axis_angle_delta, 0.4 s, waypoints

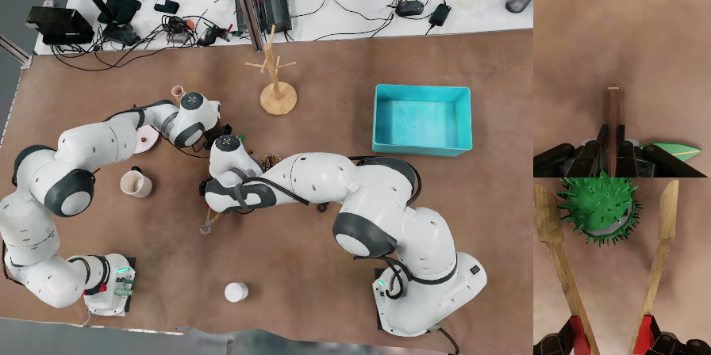R 250 101 109, -31 30 -90, -34 -92 -19, 73. L 521 130 19, 0 -1 -100, 68 -74 1, 14. Camera 31 -244 1247, 27 15 -95, 4 -99 -14

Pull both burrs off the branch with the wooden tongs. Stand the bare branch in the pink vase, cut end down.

right position: 0.4 0.9 -1.5; rotation: -0.39 -0.86 0.34 1.3; gripper: 7.3
left position: -0.2 -0.1 -0.1; rotation: 0.94 0.34 -0.08 0.4; gripper: 0.0
